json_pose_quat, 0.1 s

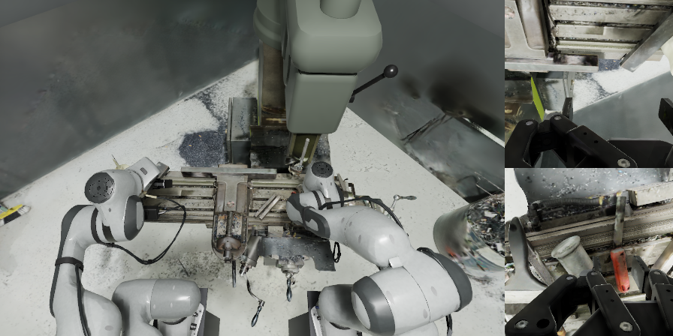R 385 -192 162, 4 -1 -100, 21 98 0, 36. L 354 366 408, 49 0 -87, -2 100 -1, 87. Camera -86 24 1263, 51 1 -86, 3 -100 1
{"right": {"position": [0.385, -0.192, 0.162], "rotation": [0.021, 0.107, 0.994, 0.000], "gripper": 0.036}, "left": {"position": [0.354, 0.366, 0.408], "rotation": [0.255, -0.012, 0.967, -0.004], "gripper": 0.087}}

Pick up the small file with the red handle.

{"right": {"position": [0.389, -0.178, 0.134], "rotation": [0.017, 0.110, 0.994, -0.005], "gripper": 0.037}}
